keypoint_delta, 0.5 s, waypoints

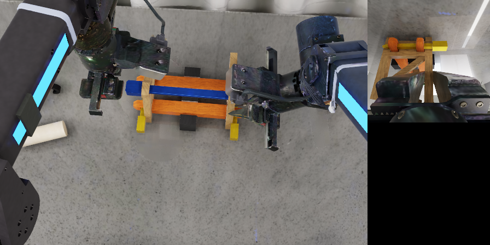R 89 749 302, -69 73 5, -8 -1 -100, 14. L -111 678 318, 9 100 -2, 9 1 100, 36. Camera 834, 0 94 35, 100 0 0

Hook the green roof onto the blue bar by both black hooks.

R500499500501502515499502484 L492501502493500503497502511
